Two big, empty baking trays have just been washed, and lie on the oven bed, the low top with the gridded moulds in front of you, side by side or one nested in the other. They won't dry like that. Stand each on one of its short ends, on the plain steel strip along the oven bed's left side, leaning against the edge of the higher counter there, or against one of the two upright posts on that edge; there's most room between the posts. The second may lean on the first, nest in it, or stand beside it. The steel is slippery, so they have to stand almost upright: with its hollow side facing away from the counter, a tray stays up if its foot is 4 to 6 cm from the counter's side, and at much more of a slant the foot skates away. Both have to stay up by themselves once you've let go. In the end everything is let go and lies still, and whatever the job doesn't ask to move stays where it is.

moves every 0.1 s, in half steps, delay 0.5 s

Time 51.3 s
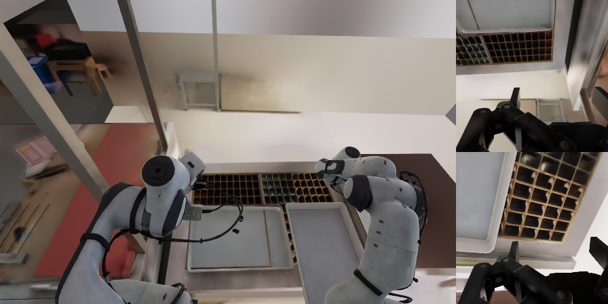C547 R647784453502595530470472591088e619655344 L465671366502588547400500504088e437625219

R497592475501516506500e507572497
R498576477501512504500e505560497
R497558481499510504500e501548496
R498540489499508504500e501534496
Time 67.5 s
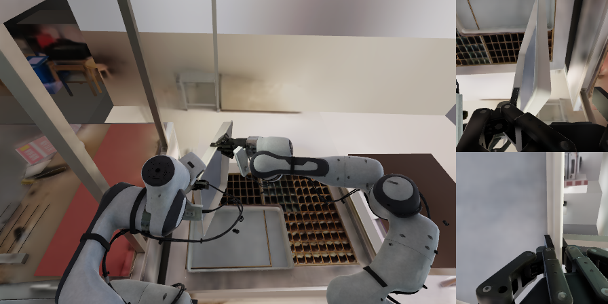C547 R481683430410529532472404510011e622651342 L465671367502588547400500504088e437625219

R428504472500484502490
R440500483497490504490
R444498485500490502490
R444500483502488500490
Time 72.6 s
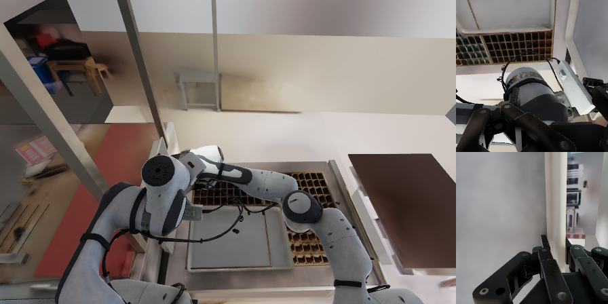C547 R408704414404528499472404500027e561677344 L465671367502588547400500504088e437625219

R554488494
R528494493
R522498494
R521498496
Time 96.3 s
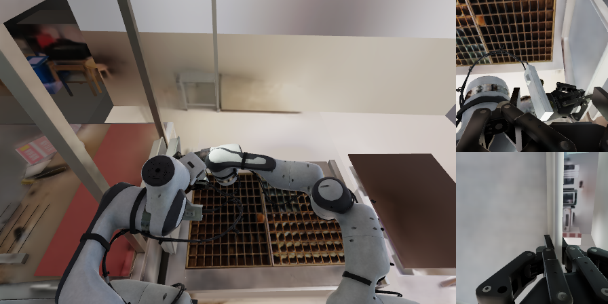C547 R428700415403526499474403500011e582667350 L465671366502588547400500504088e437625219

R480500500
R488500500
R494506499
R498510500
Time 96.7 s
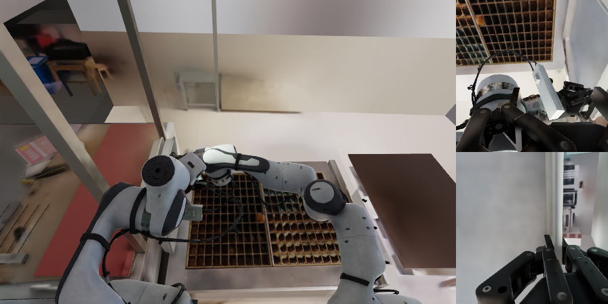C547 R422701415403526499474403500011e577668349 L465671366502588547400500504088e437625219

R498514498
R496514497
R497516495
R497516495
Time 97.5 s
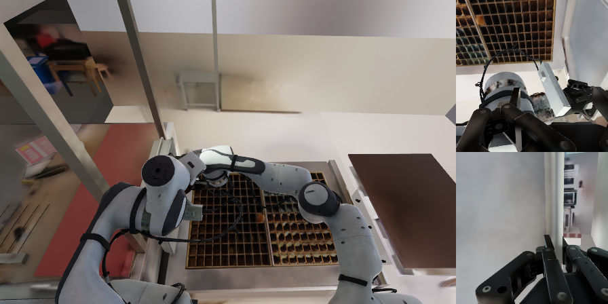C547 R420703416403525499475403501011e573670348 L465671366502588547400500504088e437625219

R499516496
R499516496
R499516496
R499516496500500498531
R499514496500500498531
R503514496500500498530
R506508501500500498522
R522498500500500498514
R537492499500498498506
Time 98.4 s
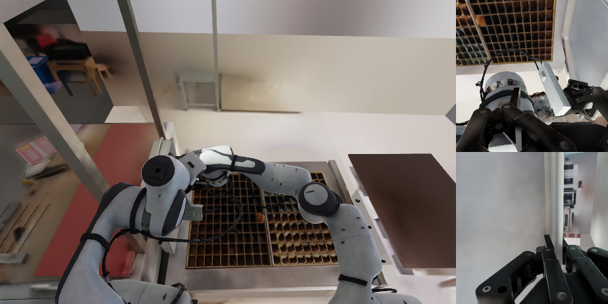C547 R420703416403525499475403501011e573671348 L465671366502588547400500504088e437625219

R562486497
R574484498
R558490495
R554490494
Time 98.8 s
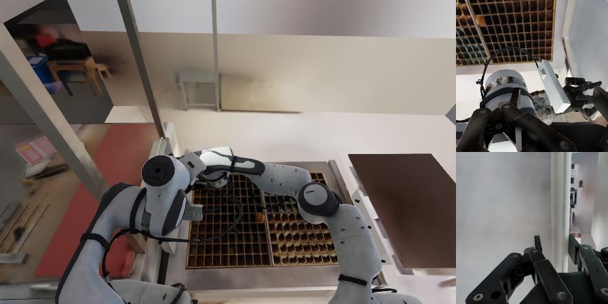C547 R420704415403525500475403500042e576670349 L465671366502588547400500504088e437625219

R556490494
R553492498
R562490497
R560488495
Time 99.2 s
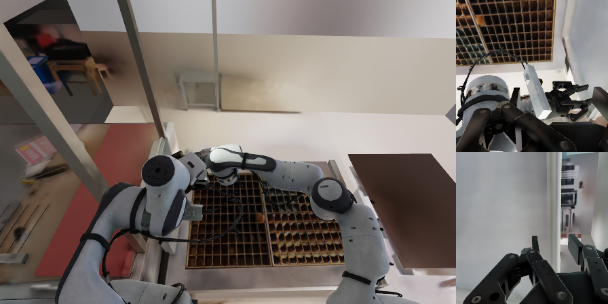C547 R433700416403526499474403500042e587667350 L465671366502588547400500504088e437625219

R564486496
R550492495
R538498495
R527498497
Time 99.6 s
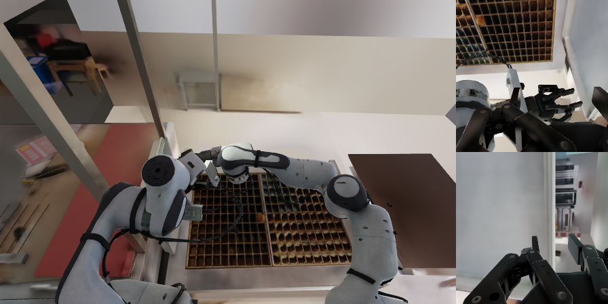C547 R443698416403525499475403500042e598664350 L465671366502588547400500504088e437625219

R533496498
R533498496
R525500495
R517500497
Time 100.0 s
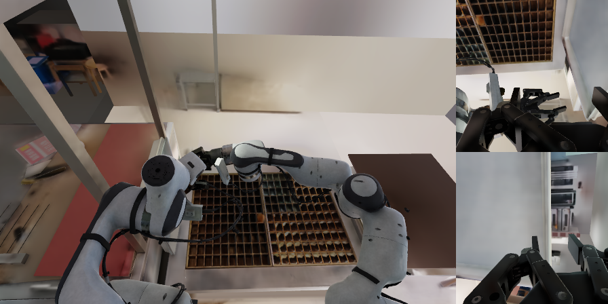C547 R453695415403525499475403500042e608661349 L465671366502588547400500504088e437625219

R514500499
R516502499
R519502497
R517502497
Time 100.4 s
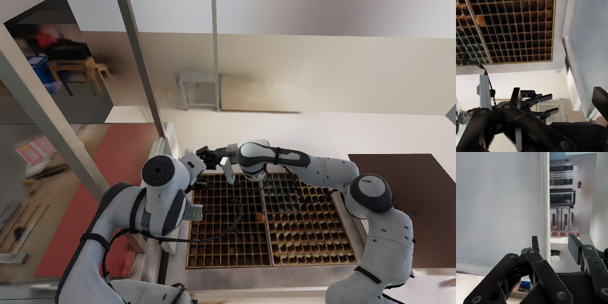C547 R459694416403525499475403500042e612660348 L465671366502588547400500504088e437625219

R511502496
R505504497
R502506498
R502506498
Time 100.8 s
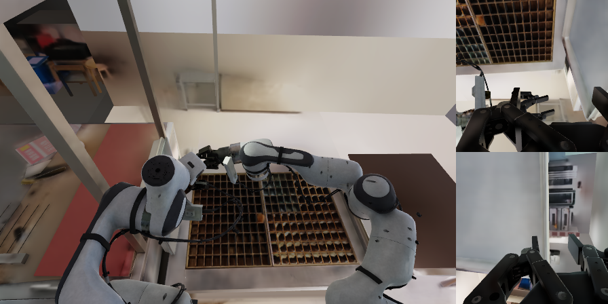C547 R462693416403525499475403500042e614660348 L465671366502588547400500504088e437625219

R502506500
R502504498
hold
hold
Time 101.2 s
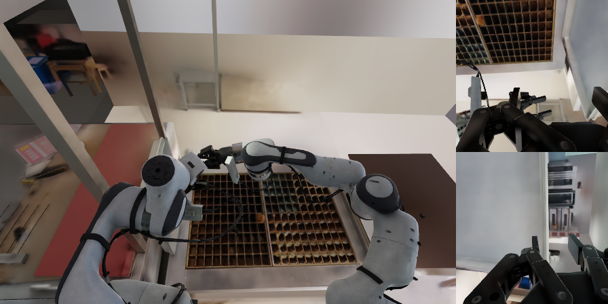C547 R463692415403525499475403500042e616659347 L465671366502588547400500504088e437625219

hold
hold
hold
hold
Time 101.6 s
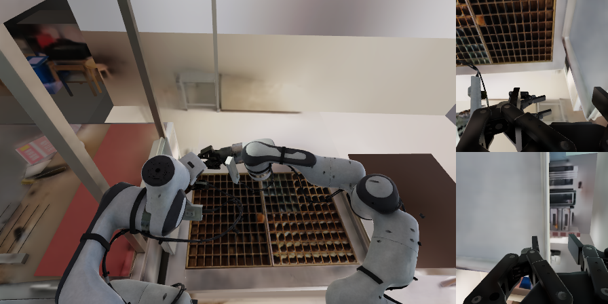C547 R463693415403526499474403500042e616659347 L465671366502588547400500504088e437625219

hold
hold
hold
hold
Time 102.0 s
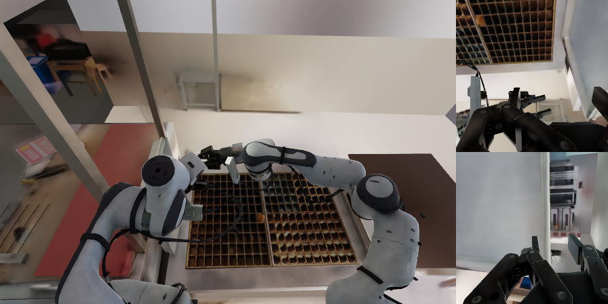C547 R463693415403526499474403500042e616659347 L465671366502588547400500504088e437625219

hold
hold
hold
hold
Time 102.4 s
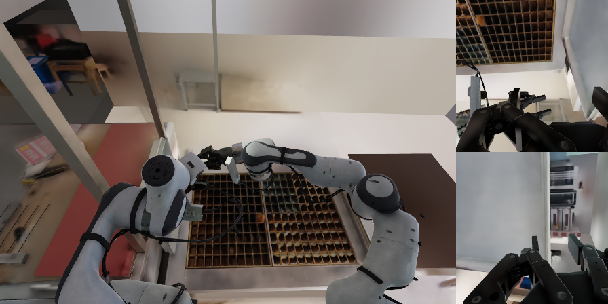C547 R463693415403526499474403500042e616659347 L465671366502588547400500504088e437625219

hold
hold
hold
hold
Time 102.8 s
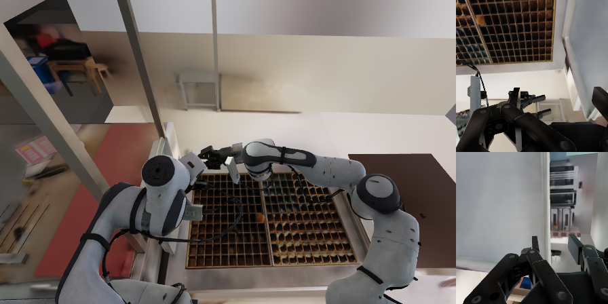C547 R463693415403526499474403500042e616659347 L465671366502588547400500504088e437625219

done
